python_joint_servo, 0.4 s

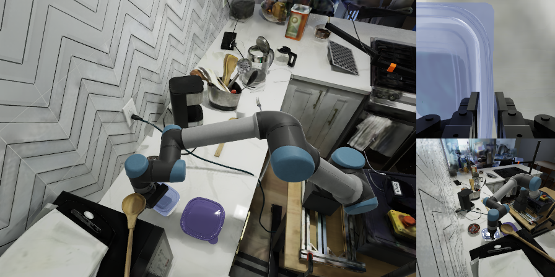R joints -158 -40 55 -106 -90 -145, 696 429 103, 0 0 -100, 21 98 0, 12. Camera 314 770 1093, 23 -59 -78, -93 -37 1
arm.servo_j([-2.754, -0.694, 0.960, -1.842, -1.571, -2.539])
arm.gripper.move(0.012)

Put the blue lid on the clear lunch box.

arm.servo_j([-2.755, -0.682, 0.968, -1.850, -1.571, -2.540])
arm.gripper.move(0.025)
